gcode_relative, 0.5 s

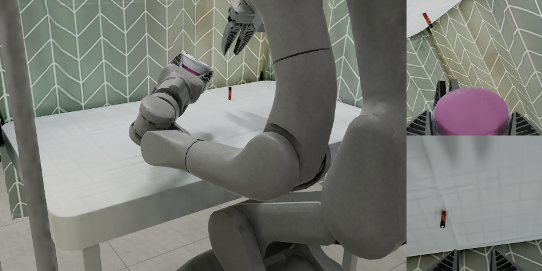R 579 -150 189, 56 -1 -83, 12 99 7, 32. L 467 50 182, 68 -73 12, 61 65 46, 80. Camera -476 648 427, 78 -52 -36, -55 -83 1

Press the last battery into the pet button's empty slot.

T1 G91 G1 X14.9 Y-20.9 Z-42.6 A-3.9 B-10.2 C-5.4 S34.0
T2 G91 G1 X0.0 Y0.0 Z0.0 A0.0 B0.0 C0.0 S40.2
